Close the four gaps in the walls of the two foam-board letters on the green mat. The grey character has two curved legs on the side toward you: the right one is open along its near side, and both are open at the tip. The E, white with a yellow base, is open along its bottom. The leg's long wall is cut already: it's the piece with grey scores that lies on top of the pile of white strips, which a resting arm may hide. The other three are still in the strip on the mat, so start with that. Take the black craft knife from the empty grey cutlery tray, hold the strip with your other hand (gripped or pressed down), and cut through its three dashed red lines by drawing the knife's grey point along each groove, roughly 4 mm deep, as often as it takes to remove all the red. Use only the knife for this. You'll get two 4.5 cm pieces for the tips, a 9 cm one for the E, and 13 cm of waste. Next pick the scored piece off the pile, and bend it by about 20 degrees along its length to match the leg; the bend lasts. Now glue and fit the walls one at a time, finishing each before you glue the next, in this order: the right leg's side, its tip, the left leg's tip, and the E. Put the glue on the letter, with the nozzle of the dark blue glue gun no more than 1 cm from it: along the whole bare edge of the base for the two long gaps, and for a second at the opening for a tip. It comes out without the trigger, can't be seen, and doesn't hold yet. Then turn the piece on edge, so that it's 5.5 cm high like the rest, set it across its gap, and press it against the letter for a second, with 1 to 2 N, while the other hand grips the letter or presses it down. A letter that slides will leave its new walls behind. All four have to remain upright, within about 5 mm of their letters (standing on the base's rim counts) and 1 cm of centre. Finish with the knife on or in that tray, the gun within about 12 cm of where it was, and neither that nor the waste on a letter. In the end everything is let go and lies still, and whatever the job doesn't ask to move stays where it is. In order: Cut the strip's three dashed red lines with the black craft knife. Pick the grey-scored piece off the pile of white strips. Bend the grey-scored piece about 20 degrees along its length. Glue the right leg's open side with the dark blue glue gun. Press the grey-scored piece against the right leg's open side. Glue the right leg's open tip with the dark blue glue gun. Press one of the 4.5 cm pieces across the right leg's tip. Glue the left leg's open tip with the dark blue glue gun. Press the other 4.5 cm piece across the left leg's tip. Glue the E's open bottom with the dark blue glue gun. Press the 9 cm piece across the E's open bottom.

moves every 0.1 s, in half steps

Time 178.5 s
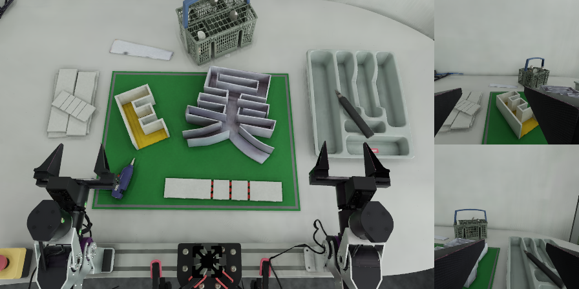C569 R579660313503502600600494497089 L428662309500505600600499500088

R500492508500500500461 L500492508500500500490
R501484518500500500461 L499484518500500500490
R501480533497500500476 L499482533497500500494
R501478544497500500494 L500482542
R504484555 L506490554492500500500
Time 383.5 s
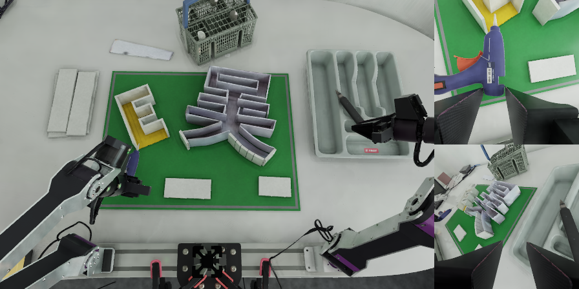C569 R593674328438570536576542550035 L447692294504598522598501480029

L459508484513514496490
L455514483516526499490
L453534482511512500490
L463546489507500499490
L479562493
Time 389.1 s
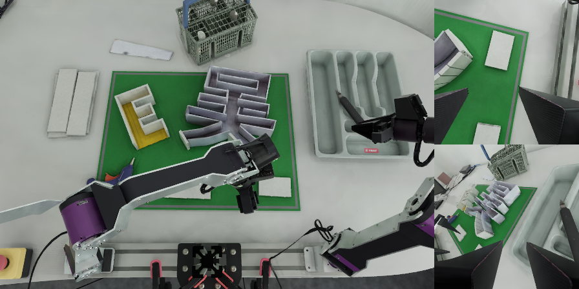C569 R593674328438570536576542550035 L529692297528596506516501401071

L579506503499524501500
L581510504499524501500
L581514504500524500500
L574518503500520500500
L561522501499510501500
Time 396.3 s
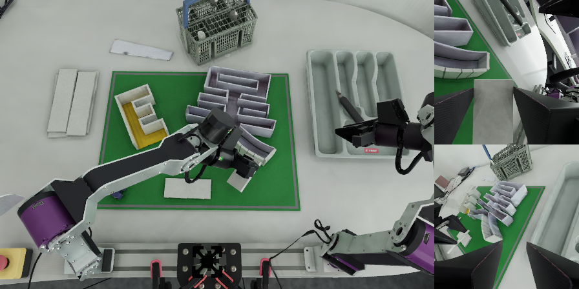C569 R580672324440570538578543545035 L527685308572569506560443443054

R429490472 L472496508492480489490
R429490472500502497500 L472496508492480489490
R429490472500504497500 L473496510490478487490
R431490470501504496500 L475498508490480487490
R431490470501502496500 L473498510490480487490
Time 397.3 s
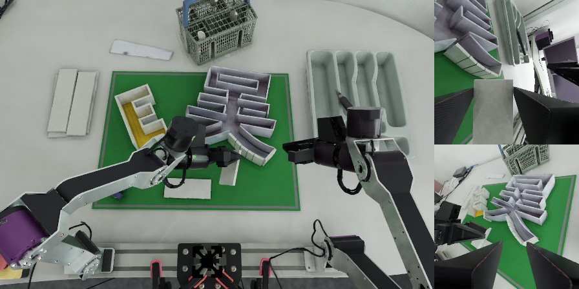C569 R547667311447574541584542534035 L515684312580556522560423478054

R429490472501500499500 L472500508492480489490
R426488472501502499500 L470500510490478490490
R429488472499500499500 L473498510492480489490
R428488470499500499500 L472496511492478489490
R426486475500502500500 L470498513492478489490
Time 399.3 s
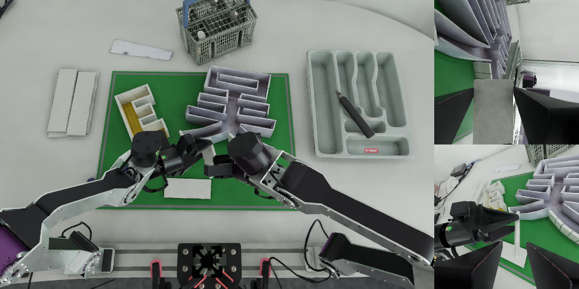C569 R508670304451576543587541526035 L499684317577544547538410522054

R500506500 L496498504
L497498503
L497498503
L497498503
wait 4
R490522513
R479544527
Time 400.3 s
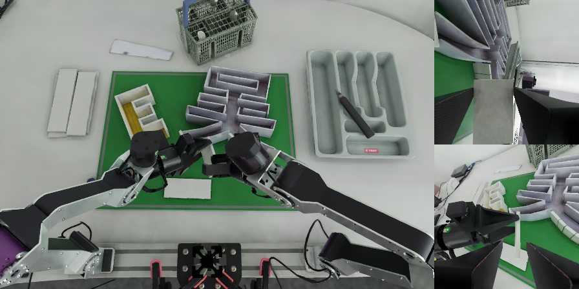C569 R506673306451575544587542526035 L499684317577543548537410522054

R483550523
R492540517
R492524511
R492518511
R496512507499500499464
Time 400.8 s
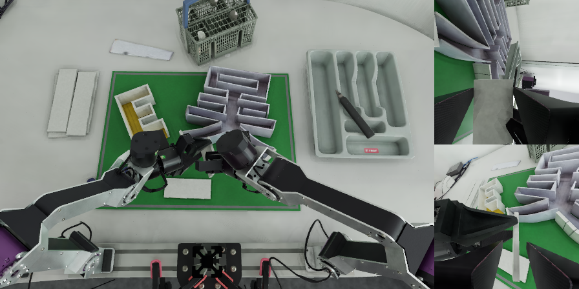C569 R503679309452576544588541525035 L498684317577543548537410522054

R500506503499500499464
R500500503500500500479
R500498503500500500493
R501498501500500500494
R501498501500500500494
L500500500500500500519
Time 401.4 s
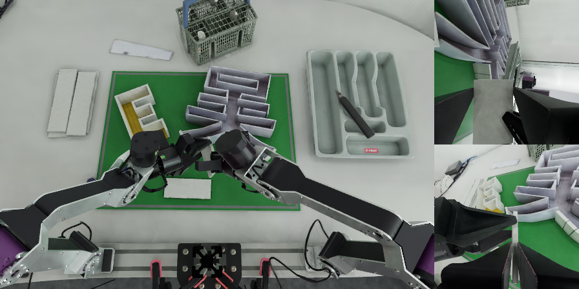C569 R503680309452577543588541525006 L498684317577543548537410522054

L500500500500500500519
L500500500500500500515
hold
hold
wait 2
L484492490
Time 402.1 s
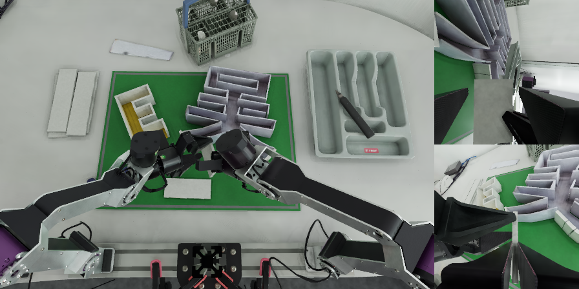C569 R503681309452577543588541525006 L498683317576543548537410522071

L467482479
L458478480499500501460
L458476486501500501460
R486502506506484500494 L453488516493500513460
R475502511508472500494 L449500540483498523462
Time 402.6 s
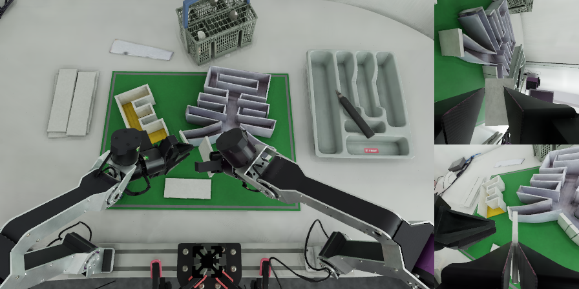C569 R502681310449576541586539533007 L487681316573551546544414526016

R480504511506482500494 L466496540487496516475
R483504511506482500494 L470498544489498517494
R476502510507474499494 L462510550483500523500
R479502513506480500494 L466508548484498518500
R476504513506480500494 L466508551483496520500
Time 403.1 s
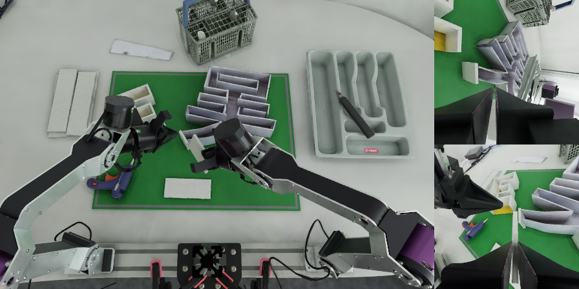C569 R497681312443574535579536550007 L479682326563566542556425535000

R476504513507474501494 L460512554482498524500
R479502513506478500494 L466508551486498520500
R479504513506480500494 L465510552483496520500
R475504511507474499494 L459514555480498525500
R480504511506480500494 L465512550484498521500
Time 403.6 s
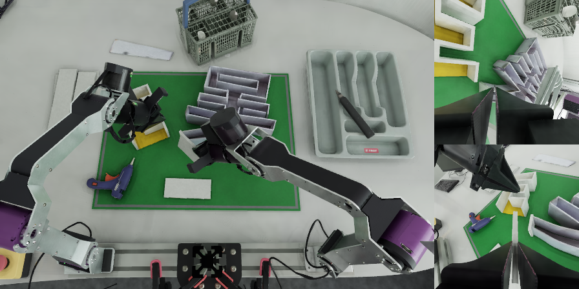C569 R491682315436573526564532570007 L469684339546583531569445546000

R479504513506480500494 L466512551483498520500
R475504511507474499494 L460514554480498523500
R479504513506478500494 L466514551486498520500
R479504513506478500494 L466516551484498521500
R476506513506474500494 L460516554482498524500
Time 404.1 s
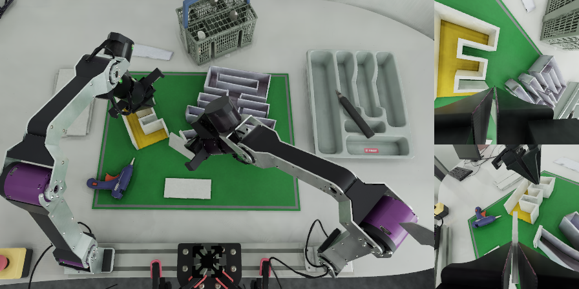C569 R486682317432572516547526584007 L459686350528594520577466554000

R479504510504480499494 L466514551484498518500
R480506511504480499494 L465516550483498520500
R475504511507474499494 L460516554482498524500
R479504513504480499494 L467516550486498520500
R479504513504478499494 L466518551483500520500
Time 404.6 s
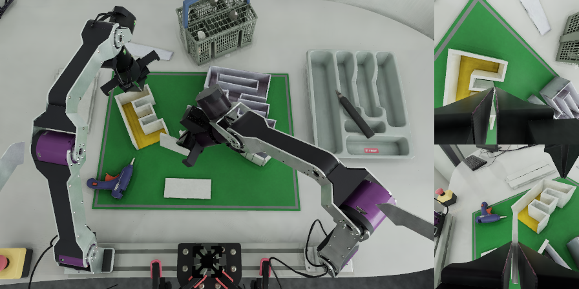C569 R481683319431572506529520594007 L450687361510599507580488559000

R476504513507474499494 L459518555479500524500
R479504513506480500494 L466520554486498520500
R476504513506476500494 L482520533492500511500
R472506514507468499494 L493518516
R466506517508466500494 L499512504
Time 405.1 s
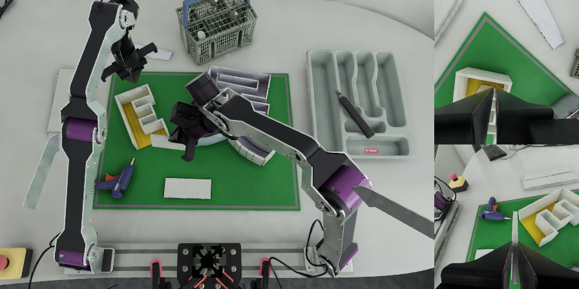C569 R476683321432573495507514599007 L445690369500600500580501560000

R465506518508466500494
R465506518510466499494
R466506520510466499494
R466506517507468499494 L500502497
R470506516506474500494
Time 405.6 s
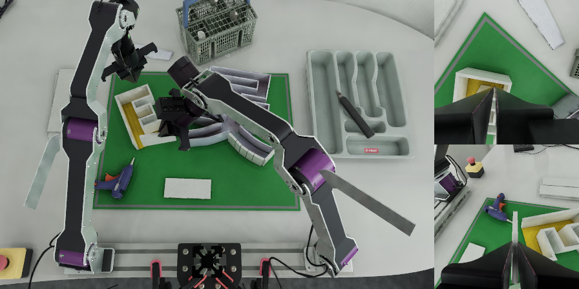C569 R469684325437575480476505597007 L445690369500600500580501560000

R475504511506480500494
R483502506503488500494
R484502504503490500494
R486502503503486500494
R483504503503484500494
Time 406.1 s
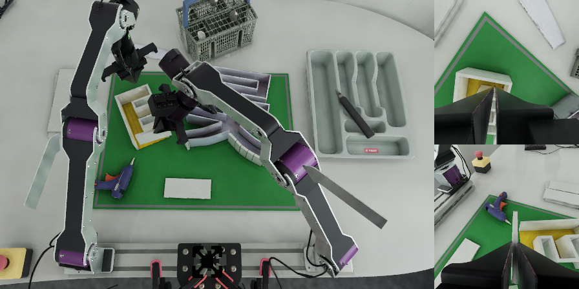C569 R465685328440576475462501592007 L445690369499600499580501559000

R480504503503484500494
R480504503503486500494
R486502500501492501494
R493502499
R497500497
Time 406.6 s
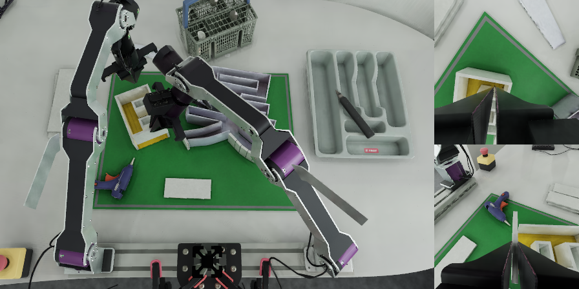C569 R463685329442577472455499589007 L445690369499600499580501559000

R497500497
R497500497
R497500497
R497500497
hold
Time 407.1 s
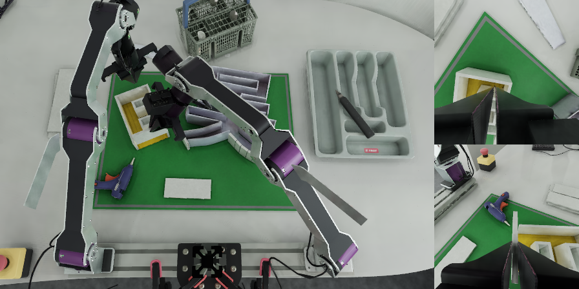C569 R462685329442576471455499589007 L445690369499600499580501559000

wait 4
R499528501 L497516500
R497552503 L494530500
R500550500 L493526499
R503548497 L492522497
R500540500 L493518501
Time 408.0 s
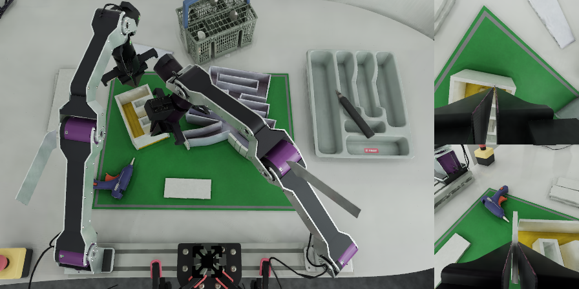C569 R461694329442576471455499589007 L444696369499600498581501559000

R500534500 L493516501
R501532499 L494514500
R501528499 L496512501
R501520499 L499506501
R501516499 L497506500
